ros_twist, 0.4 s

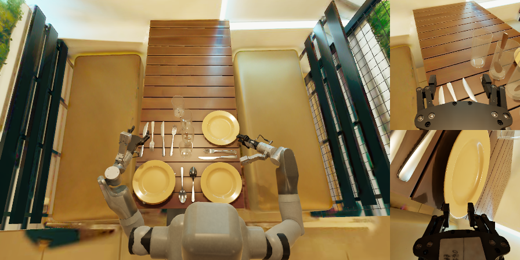R 511 -198 67, 52 63 -57, 37 44 82, 28. L 466 329 234, 94 -25 -25, -26 -96 -2, 70. Camera 68 54 1231, 39 0 -92, 4 -100 1

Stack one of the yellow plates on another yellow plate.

right_twist: {linear: {x: 0.002, y: 0.004, z: 0.001}, angular: {x: 0.01, y: 0.00, z: 0.00}}
right_gripper: {position: 0.026}
left_twist: {linear: {x: 0.000, y: 0.000, z: 0.000}, angular: {x: 0.00, y: 0.00, z: 0.00}}
left_gripper: {position: 0.070}
